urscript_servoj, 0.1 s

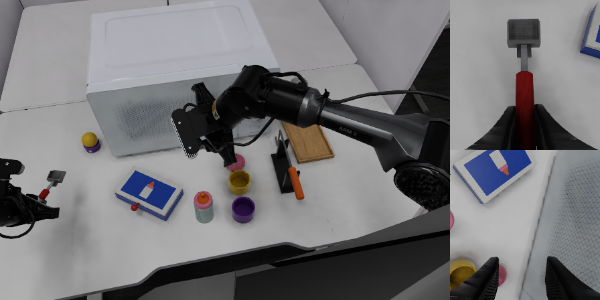R joints 48 95 -85 -8 54 -57, 307 -1 240, 39 33 -86, 85 22 47, 37. L joints 26 71 -35 -35 41 70, 264 353 150, 51 -15 -84, -30 -95 -1, 14. Camera -142 37 796, 58 -12 -80, -19 -98 0
servoj([0.8355, 1.6578, -1.4895, -0.1420, 0.9408, -0.9934]) # right
rq_move(160) # right
servoj([0.4613, 1.2396, -0.6159, -0.6163, 0.7203, 1.2277]) # left
rq_move(220) # left

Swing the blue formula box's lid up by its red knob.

servoj([0.8913, 1.7693, -1.5654, -0.1569, 0.9176, -1.0580]) # right
rq_move(162) # right
rq_move(255) # left
